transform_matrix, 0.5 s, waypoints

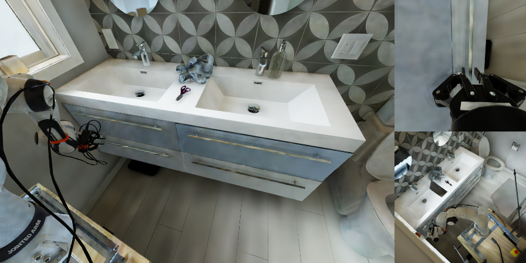R 456 464 -352, 69 -12 -72, -73 -12 -68, 34. Camera 122 -491 451, 61 35 -71, 45 -89 -5
matrix: 0.006 -0.726 0.688 0.456 -0.985 -0.124 -0.122 0.464 0.173 -0.677 -0.716 -0.352; gripper: 0.034

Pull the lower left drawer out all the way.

matrix: 0.005 -0.722 0.692 0.453 -0.984 -0.127 -0.125 0.463 0.178 -0.680 -0.711 -0.349; gripper: 0.000
